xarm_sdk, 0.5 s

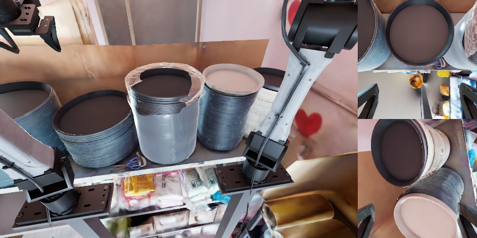R 291 -521 527, 46 -20 -86, -81 30 -50, 98. L 271 300 583, 48 2 -88, 1 -100 -2, 98. Camera -230 1 697, 77 -12 -62, -16 -99 0
right.set_servo_cartesian([291.3, -520.6, 527.4, -149.9, -1.6, -111.1])
right.set_gripper_position(845)
left.set_servo_cartesian([270.9, 300.0, 583.0, -178.9, -28.8, 0.1])
left.set_gripper_position(849)

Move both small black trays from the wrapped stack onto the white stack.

right.set_servo_cartesian([284.4, -519.4, 528.4, -150.7, -1.9, -110.8])
right.set_gripper_position(850)
left.set_gripper_position(850)
